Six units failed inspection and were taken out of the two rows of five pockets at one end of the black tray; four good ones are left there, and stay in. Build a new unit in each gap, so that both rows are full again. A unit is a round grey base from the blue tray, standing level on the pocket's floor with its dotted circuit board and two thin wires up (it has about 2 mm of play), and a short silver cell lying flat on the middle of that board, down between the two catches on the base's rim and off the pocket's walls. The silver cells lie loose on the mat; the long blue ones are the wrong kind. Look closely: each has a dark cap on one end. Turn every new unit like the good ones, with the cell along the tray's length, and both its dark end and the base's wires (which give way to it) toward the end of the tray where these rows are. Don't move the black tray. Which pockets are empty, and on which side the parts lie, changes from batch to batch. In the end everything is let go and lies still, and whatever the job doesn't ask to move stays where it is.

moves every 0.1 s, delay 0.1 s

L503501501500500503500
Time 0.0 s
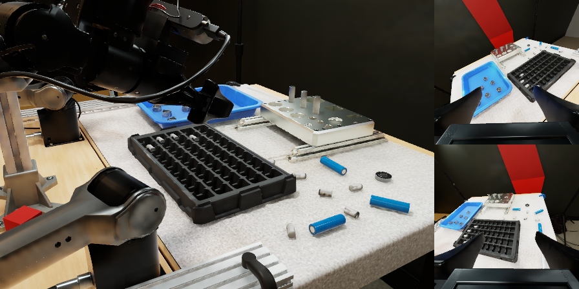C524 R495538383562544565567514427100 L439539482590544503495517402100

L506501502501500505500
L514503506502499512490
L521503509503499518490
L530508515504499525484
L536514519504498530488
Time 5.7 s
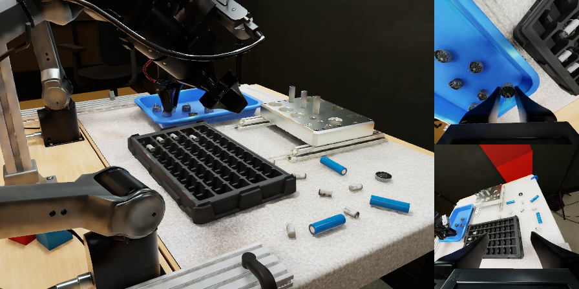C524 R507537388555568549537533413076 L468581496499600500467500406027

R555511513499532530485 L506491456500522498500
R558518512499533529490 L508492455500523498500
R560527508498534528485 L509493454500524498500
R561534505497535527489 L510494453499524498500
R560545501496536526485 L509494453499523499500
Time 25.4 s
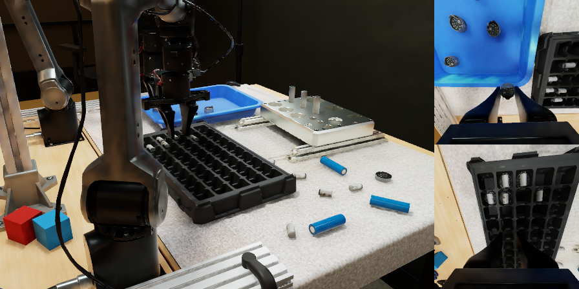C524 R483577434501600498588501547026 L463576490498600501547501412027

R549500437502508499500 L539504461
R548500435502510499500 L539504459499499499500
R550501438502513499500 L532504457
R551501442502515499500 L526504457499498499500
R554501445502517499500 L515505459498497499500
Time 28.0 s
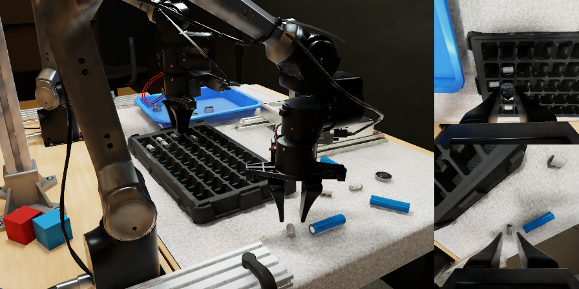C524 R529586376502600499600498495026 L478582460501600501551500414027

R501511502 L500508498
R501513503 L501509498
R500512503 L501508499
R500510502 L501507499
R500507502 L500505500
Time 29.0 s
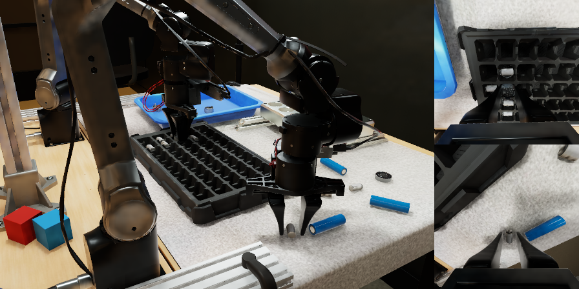C524 R529592376502600499600498495026 L478586459501600501551500414027

hold
hold
hold
hold
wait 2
R500500500500500500481 L500500500500500500514
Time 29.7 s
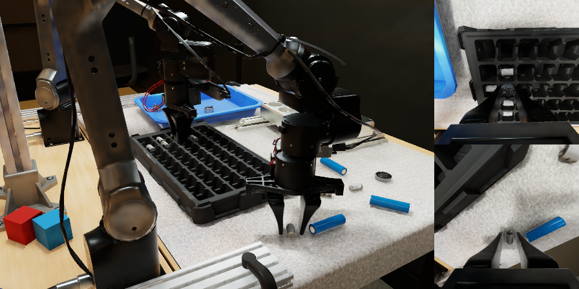C524 R529592376502600499600498495026 L478586459501600501551500414027

R500500500500500500481 L500499500500500500509
R500500500500500500493
hold
hold
hold
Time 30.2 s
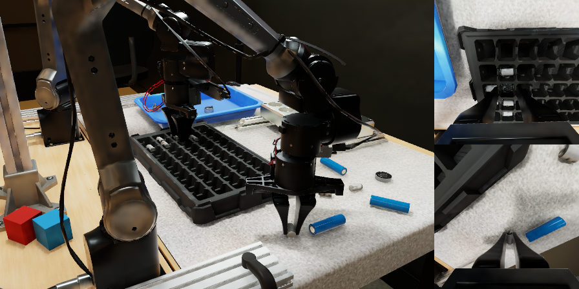C524 R529592376502600499600498495011 L478586460501600501551500414036

R500500500500500500504
R500489500 L500493500
R500477500 L500486500
R498464504500499500500 L502478504
R496454508501497499500 L504471508500501499500
R488461521501493499500 L510474522500503498505
R479471533500489500500 L514480536500505498505
R469482548500484500500 L519487555500506498500
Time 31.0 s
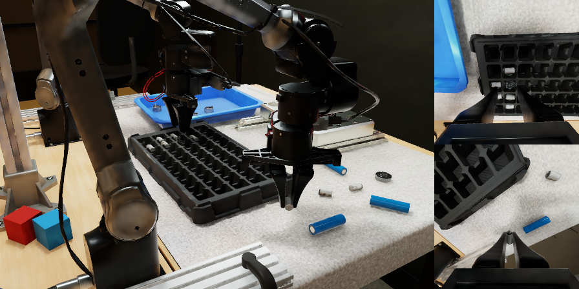C524 R526580382501600499600499502011 L479579464500600501549501413040

R463488557500481500500 L522491567501507498500
R462490564501480499500 L519494575501508499500
R463491568501480499500 L515496578502510500500
R469493582500482499500 L504499577502511501500
R473495593500484500500 L496502574502511500500
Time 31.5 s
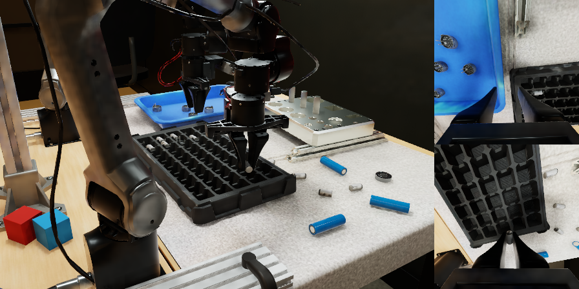C524 R510577410501600500595499532011 L486578494501600501540500408040

R471495600500487500500 L491509561502510500500
R467495602500489500500 L490515549502509500500
R459495588500492500500 L493516532502507500500
R453495574500494500500 L494516519501505500500
R450496549500496500500 L497510510
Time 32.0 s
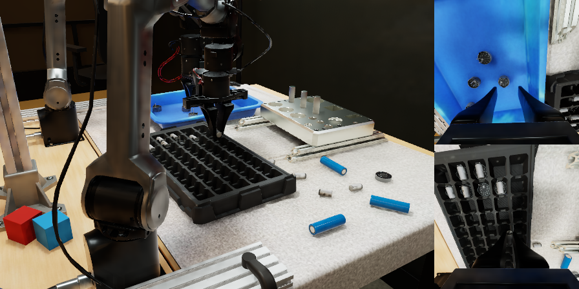C524 R495578451501600501588499548011 L483583511501600501530500405040

R450497532 L498505506
R459501515500499500500 L499502505
R468504507 L499501504
R481505503 L499501504
R490506502 L499501504
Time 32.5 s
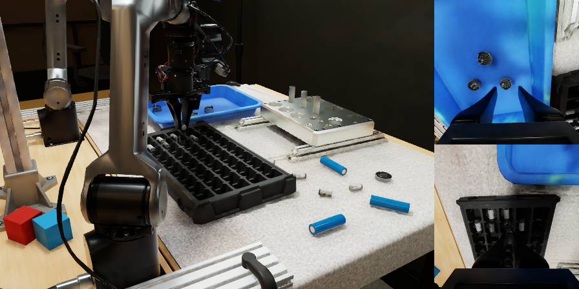C524 R478579459500600500586500551011 L483584512501600501529500404040

R498505501 L499501503
R501502501 L499501502
hold
R502499501
R502499501
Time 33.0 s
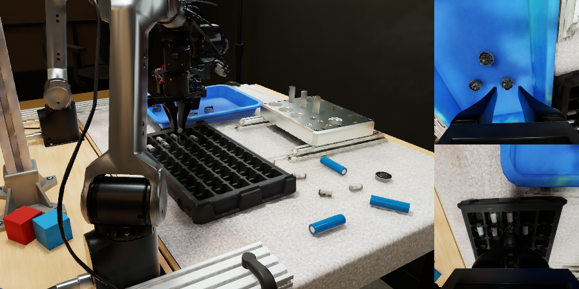C524 R477581459500600500587500550011 L482584512501600501529500404040

R502499500
R502499500
R502499500
R501499500
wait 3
R502502500 L500504501
R503505501 L501508501
R503508501 L501511501
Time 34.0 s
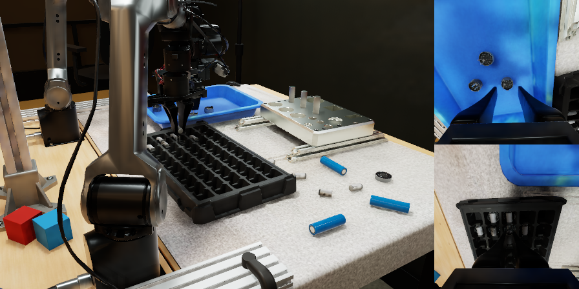C524 R477581459501600501587499550011 L482585513501600501529500404040

R503511501 L501513501
R502511500 L500512501
R502511500 L500510501
R502509500 L501507500
R502507500 L501504500
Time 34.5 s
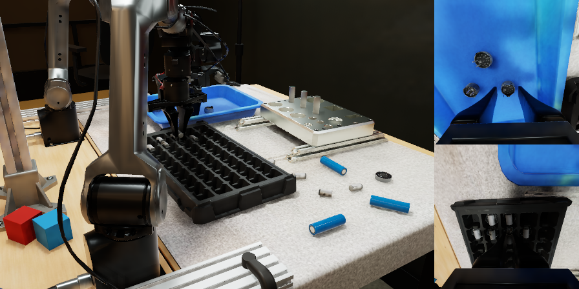C524 R477584459501600501587499550011 L482590513501600501529500404040

R502505500 L501502500
R502503500
R502503500
R502503499
R502503499
R502502500
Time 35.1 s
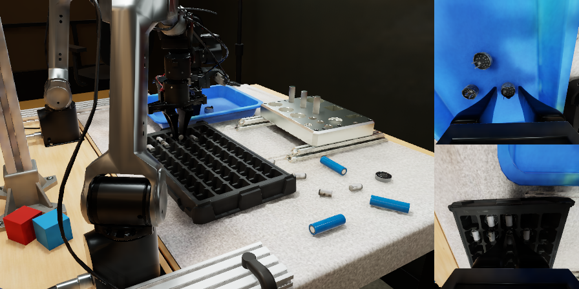C524 R477585459501600501587499550011 L482590513501600501529500404040

R502501500
hold
hold
hold
hold
R500499500500500500514 L500500500500499500480
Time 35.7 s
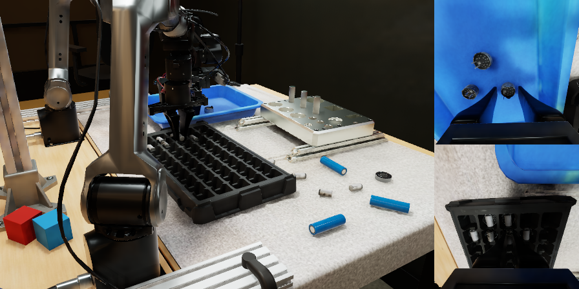C524 R478586459501600501587499550011 L482590513501600501529500404040

R500499500501500500507 L500500500500499500480
L500500500500500500489
L500500500500500500494
L500500500500500500494
L500500500500500500494
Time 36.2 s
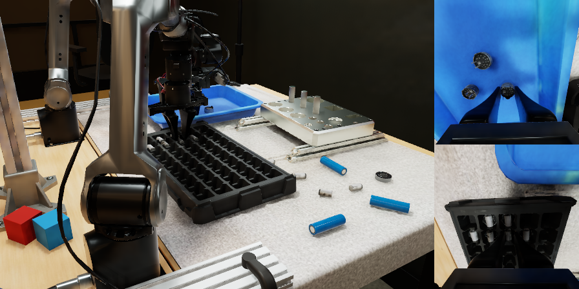C524 R478586459501600501587499550018 L482590513501600501529500404027

L500500500500500500504
R500491500 L500489500
R500484501 L500479500
R504476498500501500500 L501467498
R508470494500502500500 L503457496
